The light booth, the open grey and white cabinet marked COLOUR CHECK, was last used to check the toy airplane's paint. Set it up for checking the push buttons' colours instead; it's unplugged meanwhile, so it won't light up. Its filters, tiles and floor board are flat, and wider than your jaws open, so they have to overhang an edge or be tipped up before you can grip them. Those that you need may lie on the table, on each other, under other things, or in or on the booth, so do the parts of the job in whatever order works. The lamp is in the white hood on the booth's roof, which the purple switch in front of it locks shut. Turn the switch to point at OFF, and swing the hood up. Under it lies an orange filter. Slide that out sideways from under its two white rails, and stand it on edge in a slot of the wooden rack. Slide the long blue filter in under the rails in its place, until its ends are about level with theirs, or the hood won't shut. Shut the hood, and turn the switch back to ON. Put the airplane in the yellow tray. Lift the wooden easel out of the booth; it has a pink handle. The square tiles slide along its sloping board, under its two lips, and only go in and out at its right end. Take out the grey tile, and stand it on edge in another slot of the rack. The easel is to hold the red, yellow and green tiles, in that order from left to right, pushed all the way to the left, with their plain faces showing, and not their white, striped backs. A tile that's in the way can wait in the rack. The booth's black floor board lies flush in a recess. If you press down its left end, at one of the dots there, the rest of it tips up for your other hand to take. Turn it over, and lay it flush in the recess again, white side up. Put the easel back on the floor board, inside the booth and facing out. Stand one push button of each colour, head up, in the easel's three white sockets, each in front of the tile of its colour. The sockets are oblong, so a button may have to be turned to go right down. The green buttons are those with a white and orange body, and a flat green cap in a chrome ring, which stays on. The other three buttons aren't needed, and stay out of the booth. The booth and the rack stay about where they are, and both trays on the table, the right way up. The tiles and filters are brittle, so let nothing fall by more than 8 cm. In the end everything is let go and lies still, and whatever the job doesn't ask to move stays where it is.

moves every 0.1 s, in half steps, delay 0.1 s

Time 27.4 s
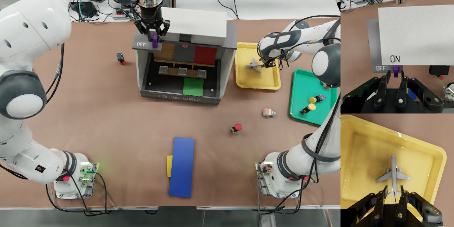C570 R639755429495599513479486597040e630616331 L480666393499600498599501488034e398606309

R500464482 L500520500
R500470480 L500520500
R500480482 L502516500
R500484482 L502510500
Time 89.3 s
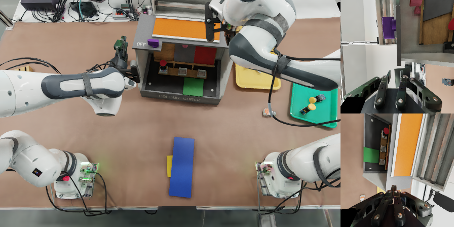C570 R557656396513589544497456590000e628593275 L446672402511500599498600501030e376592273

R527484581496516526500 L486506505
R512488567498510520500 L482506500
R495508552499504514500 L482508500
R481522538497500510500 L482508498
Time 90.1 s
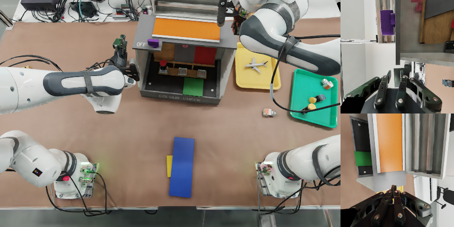C570 R564659406507590542510457590000e628593278 L444673403511500599500600500030e376592275

R480522516 L498496496
R478520516 L500494496
R478522516 L500494496
R478522518 L500494496
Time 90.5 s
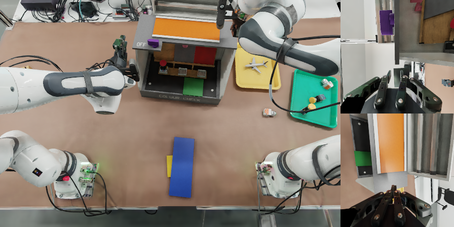C570 R563662406506591542509458590000e628593279 L444673403511500599500600500030e376592275

R480516518 L498496496
R480510518 L498498498
R480504518
R482502518
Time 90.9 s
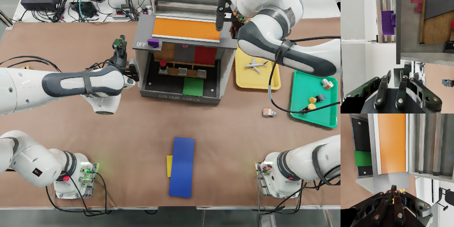C570 R563664406506591542509458590000e628593280 L444673403511500599500600500030e376592274

R482502518
R482502517
R487500515
R489496511
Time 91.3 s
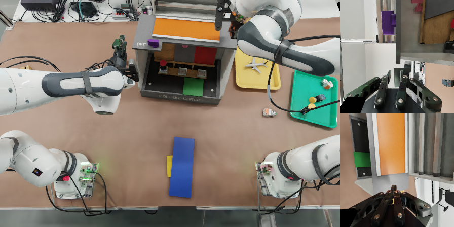C570 R562665407505591542510458590000e627593281 L444673403511500599500600500030e376592274

R491496507
R496496502
R498498498
R501498494
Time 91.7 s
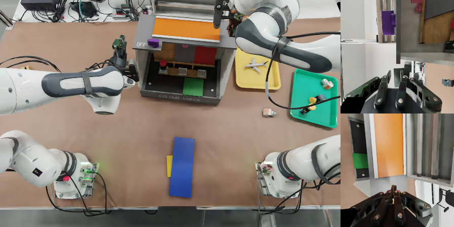C570 R560664409504591542510458590000e627593282 L444673403511500599500600500030e376592274

R503500494
R505500494
R505500494
R505500494
R505500494
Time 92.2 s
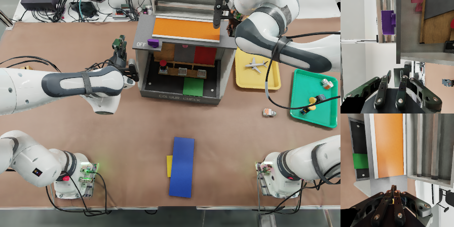C570 R560665408504591542510458590000e627593282 L444673403511500599500600500030e376592274

R502498496
R502498496
R502498496
R496510498
R492522499
R492524499
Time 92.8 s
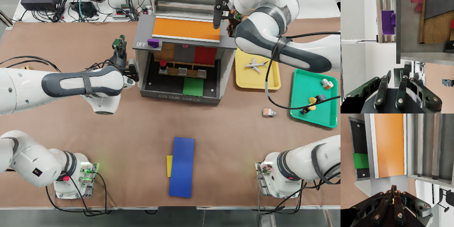C570 R560665408505591541510458590000e626593283 L444673403511500599500600500030e376592274

R492532501
R491534505
R491534507
R491528509
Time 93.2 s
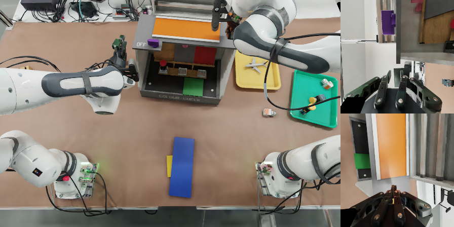C570 R559668407505592540511460591000e626593283 L444673403511500599500600500030e376592274

R493524511
R493522511506498501500
R493522511506498501500
R493524511506498499500
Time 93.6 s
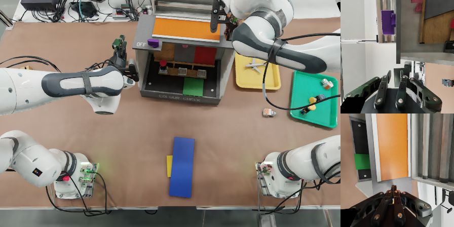C570 R559670407505592540511460591000e626593284 L444673403511500599500600500030e376592274

R493524511506498499500
R495524512506498499500
R497520512506498499500
R499516512506498499500
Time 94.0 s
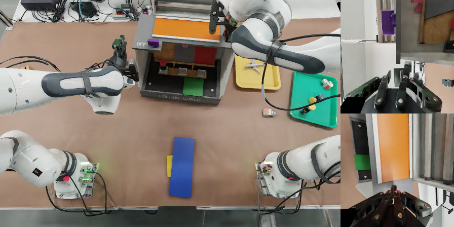C570 R558672407504592539511460591000e625594284 L444673403511500599500600500030e376592274

R499512514506498499500
R499510514508498499500
R499510514508498499500
R499510512506498499500
R501512508
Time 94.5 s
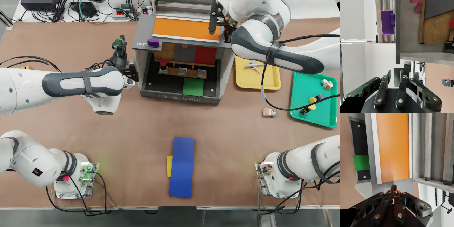C570 R558672408504591541511459590000e625594284 L444673403511500599500600500030e376592274

R501508506
R502502504
R502502502
hold
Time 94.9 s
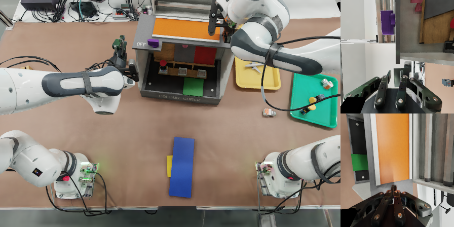C570 R558673408504591542510458590000e625594285 L444673403511500599500600500030e376592274

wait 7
R492500499
R486496501
R474494502
R462490503
R443488505
R429488508
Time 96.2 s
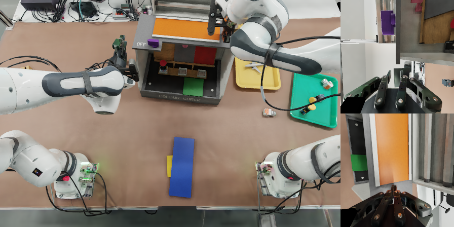C570 R555673409504590543510457590000e624594286 L444673403511500599500600500030e376592274

R421488509
R415488508
R409490512
R404490516498498504500
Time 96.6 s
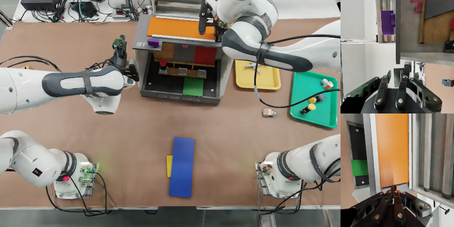C570 R544673410504590543510457590000e621596292 L444673403511500599500600500030e376592274

R400494519497498508500
R398494523497496510500
R395490525499494514500
R391488524499492516500
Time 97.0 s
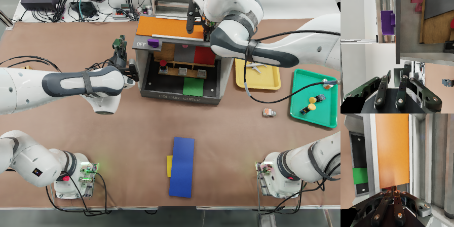C570 R532675413499591542510458590000e616599300 L444673403511500599500600500030e376592274

R387484524498492520500
R386482520498490524500
R382482518498490528500
R380482513497488530500
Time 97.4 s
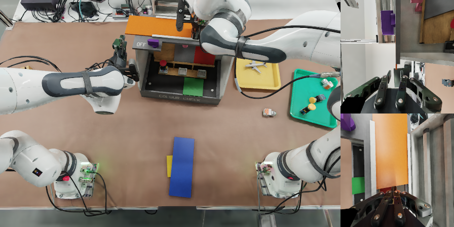C570 R520675416490590542510458590000e613602305 L444673403511500599500600500030e376592274

R381480511497488530500
R384480512495488530500
R411478508496490524500
R419478507496490520500
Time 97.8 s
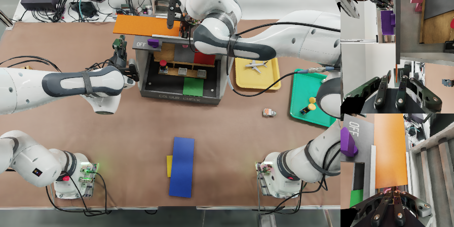C570 R506676418478588542512460591000e610606310 L444673403511500599500600500030e376592274

R425476505496488518500
R425474503496488518500
R438474500497488514500
R442474501497490512500
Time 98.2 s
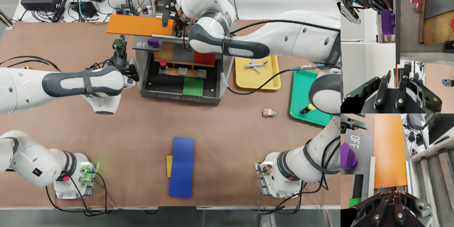C570 R499676419472587541512461591000e607608313 L444673403511500599500600500030e376592274

R448474499497492508500
R448474497497492508500
R454474496497494506500
R458474496497494506500
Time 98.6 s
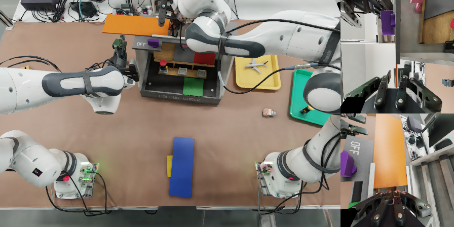C570 R495676420469586540512462592000e605611316 L444673403511500599500600500030e376592274

R462474499498494504500
R462472499498496504500
R462472499
R468472497
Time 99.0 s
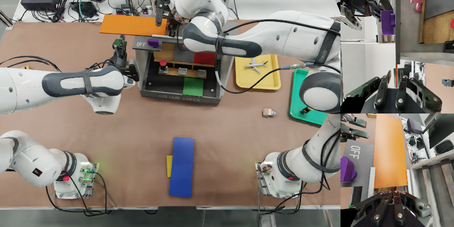C570 R492676420468586540512462592000e604612317 L444673403511500599500600500030e376592274

R474474498
R480474498
R484472497
R484472497
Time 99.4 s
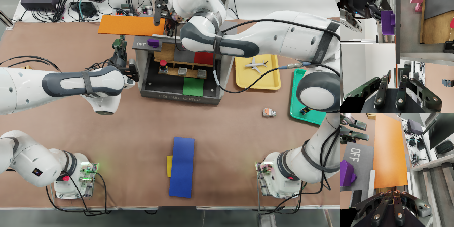C570 R491676420468586539512462592000e603613317 L444673403511500599500600500030e376592274

R486472495
R486476497
R488484497
R492494497
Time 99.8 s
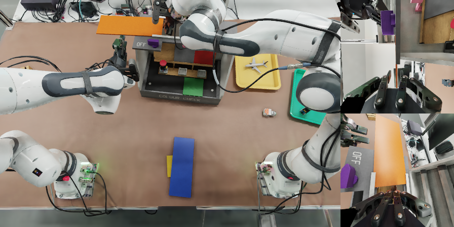C570 R489672420468586540512462592000e603613317 L444673403511500599500600500030e376592274

R496504498
R500508498
R502508498
R504506498
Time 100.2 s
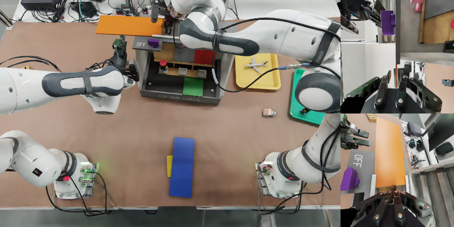C570 R488672420467586539511462592000e602613317 L444673403511500599500600500030e376592274

R504504498
R504504498
R504504498
R504504498
R504504498
R504504498
R504502498
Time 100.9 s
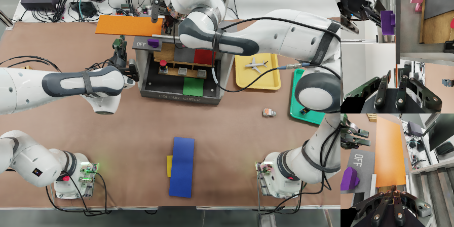C570 R489673420467586539511463592000e602614318 L444673403511500599500600500030e376592274

hold
R502496498
R502494500
R502494500
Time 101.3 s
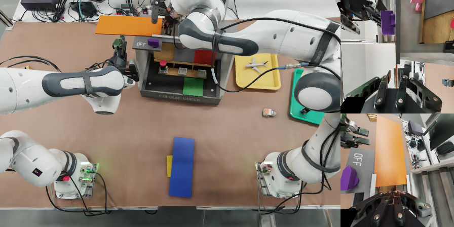C570 R489674420467586538511463592000e602614318 L444673403511500599500600500030e376592275

R502494500 L502500518
R502494498 L505500539
R502494498 L505502553
R502494498 L507508557
R502494498 L508514551
R502496498 L508514545
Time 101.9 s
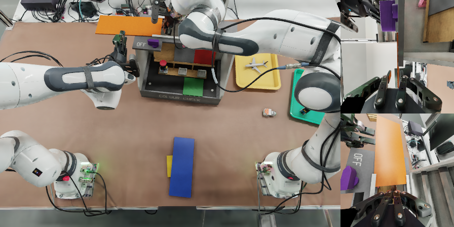C570 R489673420467586539511463592000e602614318 L444672410511499599499600502030e378593278

L507512537
L505510533
L504510524
L502510522
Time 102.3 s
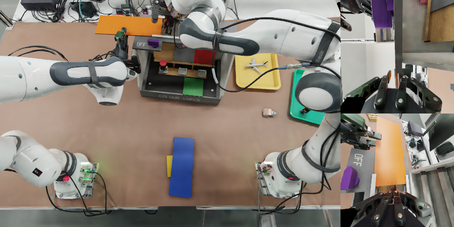C570 R489673420467586539511463592000e603613317 L445672413510498599499600502030e380593282

L502510522
L502508524
L502510524494502495500
L502510520494500495500
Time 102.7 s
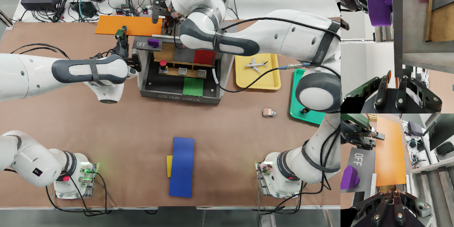C570 R489673420467586539511463592000e603613317 L445672416510498599499600502030e381593283

L503510514
L501510510
L499512508
L497510506
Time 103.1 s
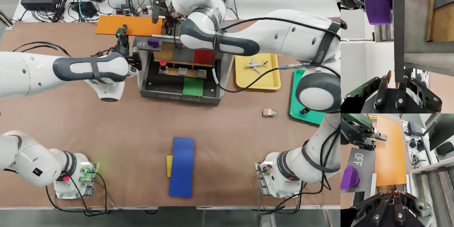C570 R489673420467586539511463592000e603613317 L446672417510498599499600502030e381594284

L497510506
L497508506
L500506504
L504504500
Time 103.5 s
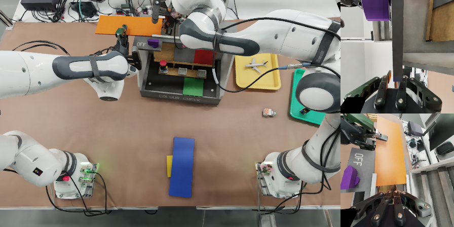C570 R489673420467586539511463592000e603613317 L445673418510500600500600499030e381594284

L506502499
L504500498
hold
hold
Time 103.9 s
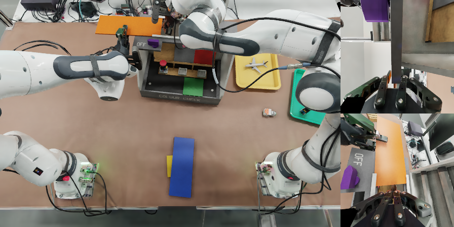C570 R489673420467586539511463592000e603613317 L446673418510501599501600499030e381594285

hold
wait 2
L500498498502502502470
L500498498502502502470
L500500498502500500471
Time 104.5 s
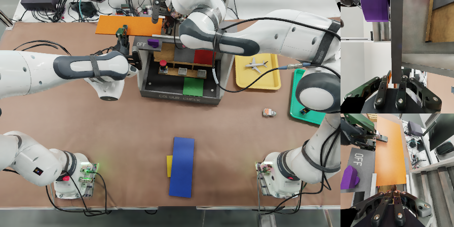C570 R489673420467586539511463592000e603613317 L446673418511500599500600500010e381594285

L498500498500500500486
L498504498500500500495
L498504498500500500495
L498504498500500500495
L498504498
L498504498
L498504498
L498504498
L498504498
L498504498
L498504498
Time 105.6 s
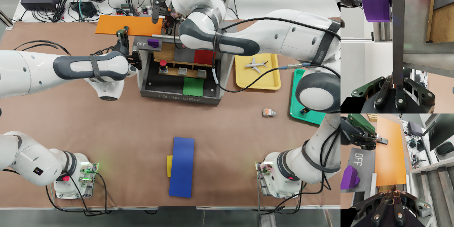C570 R489673420467586539511463592000e603613317 L446673418511500599501600500005e381594285

L498504498
L498504498
L498504498
L498504498
L498502498
L498502498
L498502498
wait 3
R512484497 L480502500
R525466492 L464502503
R540446479 L446502503
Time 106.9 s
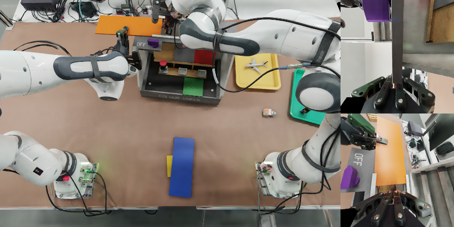C570 R490672420467586539511462592000e604612316 L446673418512499599501600501005e381594284

R551432466 L429502504
R561426451 L417498505
R565426444 L409494506
R566438432497492494514 L401482507494496499495
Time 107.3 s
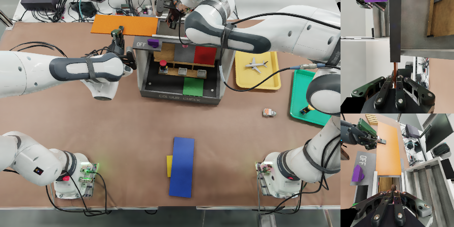C570 R496659416466585540512462592001e609606310 L436673419512499599501600501005e378593282

R563450421497486492500 L395468507494496499495
R554478408497474488510 L393464503491488493494
R545502400497466484500 L396460497491482487494
R537526395496462482505 L398464493488476481494
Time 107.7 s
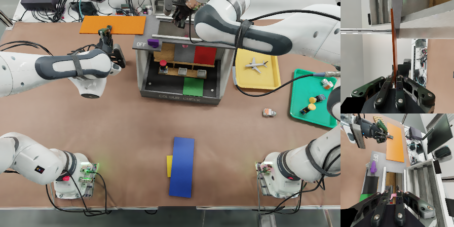C570 R502654404465587535498462592011e614600302 L421673420506504600503600496005e374592278

R533538397496460482508 L396470491486470477495
R531546402496460482514 L396474491486468475495
R530550406498462482507 L396470493486466475495
R530554410497462484513 L402468493488466477495
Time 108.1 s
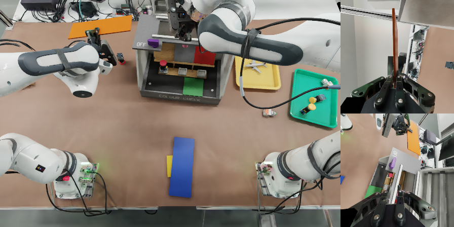C570 R504661392467590528478464591026e616598295 L408676418494513599514598488005e371592274

R528556412497464484507 L406466494488468477495
R528556414497464486513 L406468494488468477495
R527554418497466486507 L404470493488468477495
R525554420497466488512 L402472493488468477495
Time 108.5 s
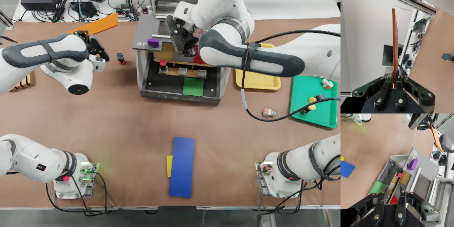C570 R506672379471593520456468584039e618596290 L392680417478525594529594482005e368592271

R523554420499466488506 L402474493488468477495
R521556420499466488512 L404476493488468475495
R519556419499466488507 L406478496488468475495
R517554421499466490512 L408478496488468477495
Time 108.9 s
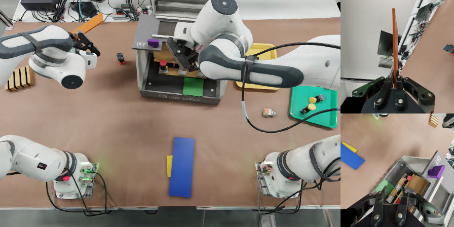C570 R509682367475596514439474575052e619595286 L377684415466537587543588480005e367592270

R515554423499466492507 L410478498488470477495
R513554425499468492512 L413476502488472477495
R513554425499468492506 L415474506488472477495
R511554425499468492509 L413474508490472477495
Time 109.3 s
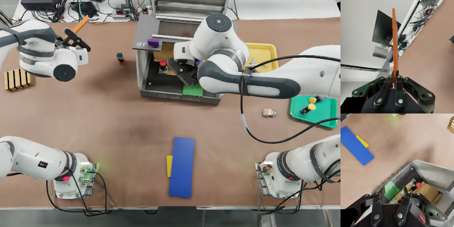C570 R511691358480597509427479565064e619595284 L364688412458547577554582480005e366592270

R511556427499468492500 L413474512490472475495
R510556429501468492506 L414478514490472475495
R510556431501468492500 L416480519490474477495
R508558432501468492500 L416484523490474477495
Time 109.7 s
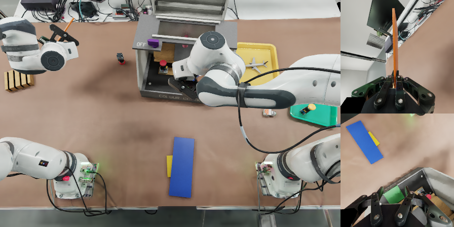C570 R513703346485599504416485551069e618595283 L349692408452560564567572484005e364592270

R508560434501468492500 L415488525488472477495
R507564440501468492500 L415492527488474477495
R505568442501470492500 L415492531490474479495
R503574446501470492500 L413492532490474479495
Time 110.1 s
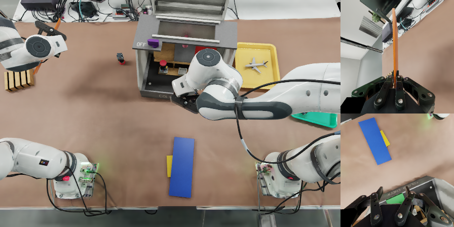C570 R516712335490599502408490538069e617595283 L336696406450571550577563489005e363593273

R499578448501470492500 L411492532492474477495
R494582451501470492500 L409494534492474477495
R492586451499472492500 L407494534492474479495
R492586451499472494500 L406494536492474479495
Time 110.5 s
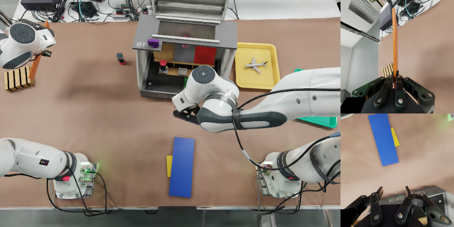C570 R518724327495600501403495525069e614596286 L324701404453581535585552496005e363593279

R492588451497472494500 L408494536492474481495
R492588453499474494500 L406494536489474483495
R490590455499476494500 L404496536489474483495
R487592465498484496500 L404498536489474483495
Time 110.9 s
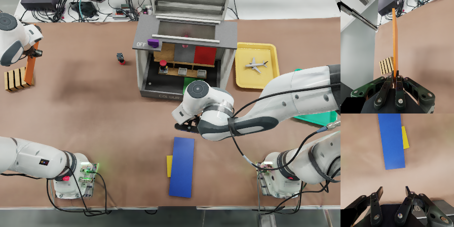C570 R519737320500600501401500512069e609599293 L311706403458588521591542506005e363594288

R486596473498492498500 L404498536491474483495
R485592485 L402502535489474483495
R487588491 L402504537489474483495
R486562497 L402506539489474483495
